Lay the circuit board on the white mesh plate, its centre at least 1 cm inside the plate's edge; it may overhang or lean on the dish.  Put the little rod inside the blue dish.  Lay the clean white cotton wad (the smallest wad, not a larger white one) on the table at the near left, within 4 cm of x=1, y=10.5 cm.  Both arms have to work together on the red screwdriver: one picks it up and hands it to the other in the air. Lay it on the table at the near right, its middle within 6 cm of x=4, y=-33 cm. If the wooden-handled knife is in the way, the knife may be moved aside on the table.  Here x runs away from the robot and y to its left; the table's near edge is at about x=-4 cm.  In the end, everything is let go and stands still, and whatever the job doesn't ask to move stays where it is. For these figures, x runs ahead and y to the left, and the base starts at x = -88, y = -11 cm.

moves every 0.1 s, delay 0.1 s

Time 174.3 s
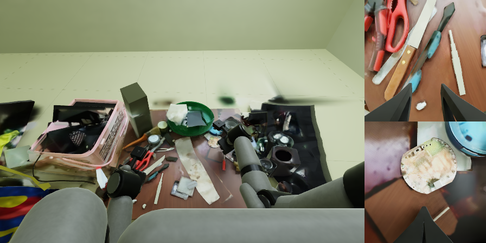C546 R549678376477593529581502559000e551601280 L462661328516590540593500462033e467611227

R501496506 L500497503
R501496505 L500497503
R501496505 L500497503
R501496505 L500497503
R501497505 L500497503
R501497505 L500498503
R500497504 L500498502
R500497503
R500497503
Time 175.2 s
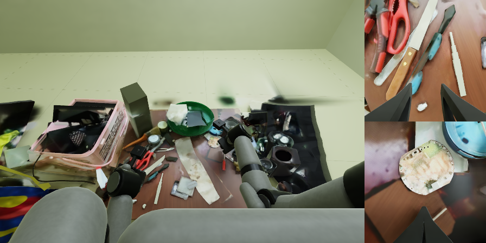C546 R549678377477593530581501559000e551601281 L462661329516590540593500462033e467611228

R500498502
R500498502
R500498502
R500498503
R500498503
R500498502
R501498502
R501499502
R500499502
R501498502
R500499504
R498500506
R498499507
R497498508
R498499508
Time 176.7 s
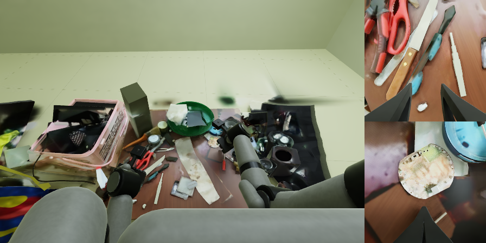C546 R549678378477593530581501559000e551599282 L462661329516590540593500462033e467611228

R497499507
R498499506
R499499505
R500501503
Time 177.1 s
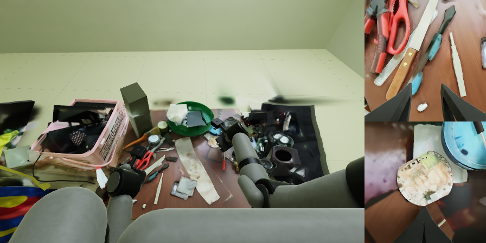C546 R548679380477592530581501559000e550598285 L462661329516590540593500462033e467611228

R500501502
R500499502
R500498503
R500498503
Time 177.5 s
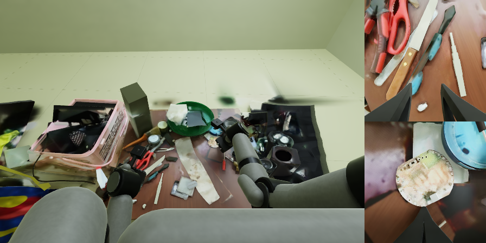C546 R548680379477593530581501559000e551597285 L462661329516590540593500462033e467611228

R500498503
R500499502
R500499502
R500499502
R500498502
R500498502
R500498502
R500499502
R500499502
R500498502
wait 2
R499500501
R499501502
R499500503
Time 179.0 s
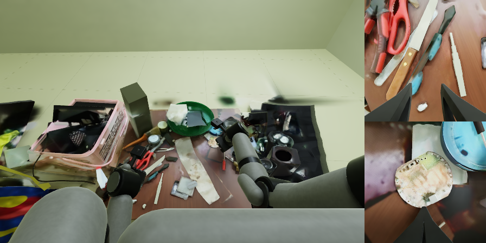C546 R548680380477592531581501559000e550597286 L462661329516590540593500462033e467611228

R499499504
R498498505
R498498505
R498498505
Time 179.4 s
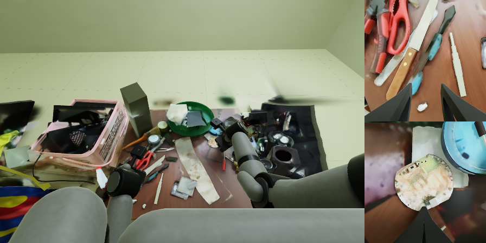C546 R547680381477592530581501559000e550595287 L462661329516590540593500462033e467611228

R498498504
R497498504
R497499505
R499499504
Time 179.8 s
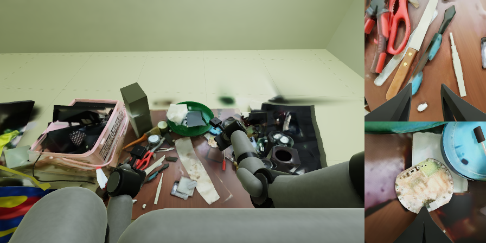C546 R546680382477592531581501559000e550594289 L462661329516590540593500462033e467611228

R500499502
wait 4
R500499501
R498499501
R498499502
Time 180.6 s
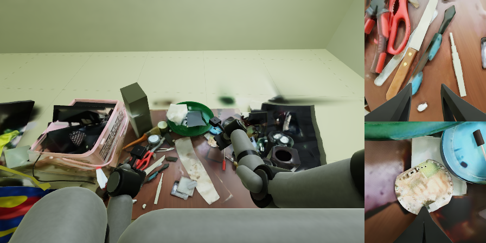C546 R546680383477592531581501559000e550593290 L462661329516590540593500462033e467611228

R497499502
R497500502
R497500502
R498500501
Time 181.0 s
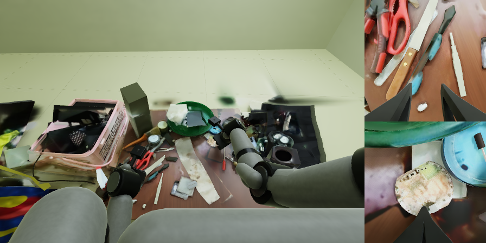C546 R545680384477592531581500559000e550591292 L462661329516590540593500462033e467611228

hold
Re499503497
Re499503496
Re500503496
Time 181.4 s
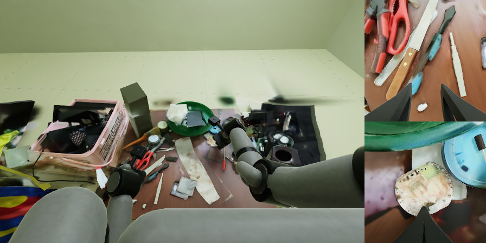C546 R545680384477592531581501558000e550591292 L462661329516590540593500462033e467611228

Re500504496
Re500504496
R500501498
R500504495
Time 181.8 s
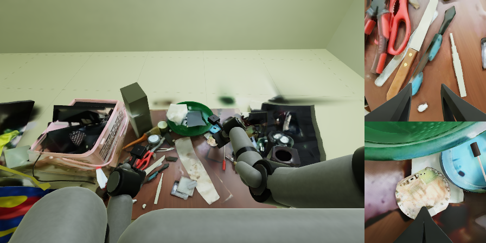C546 R544679385477592533581499559000e549591292 L462660329516590541593500462033e467611228

R500504496
R501503497
R500502497
R502501495500500498500
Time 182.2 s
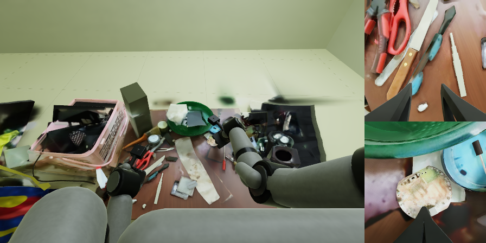C546 R544679385477592532581500558000e549592291 L462660329516590540593500462033e466611228

R504498492501501497500
R506500489501501496500
R508503487500502496500
R509505492500502495500
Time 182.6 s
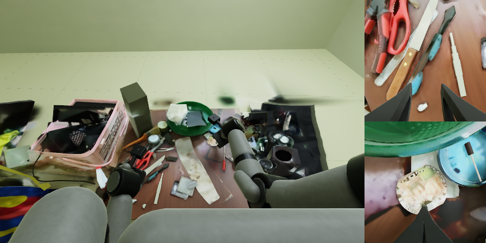C546 R545676384480591536582495558000e548596287 L462660329516590540593500462033e466611228

R508503498501502495500
R508502502501502494500
R507503503501502495500
R503502502501502497500
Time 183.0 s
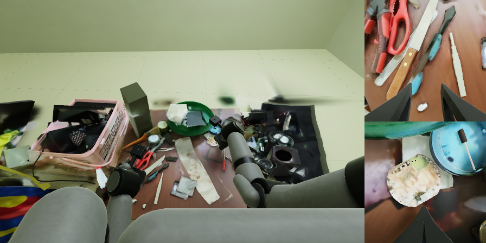C546 R548677383488592537583488555000e548597285 L462660329516590540593500462033e466611228

R503501502
R502503501
R502504501
R501503501
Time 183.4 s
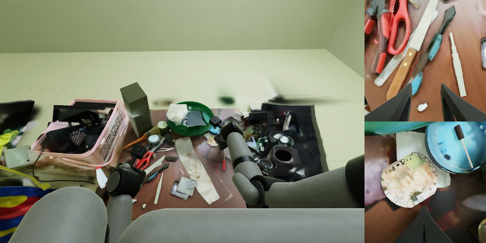C546 R550678383490592538583486554000e548596286 L462660329516590540593500462033e466611228

R500502502
R499503501
R499502500
hold
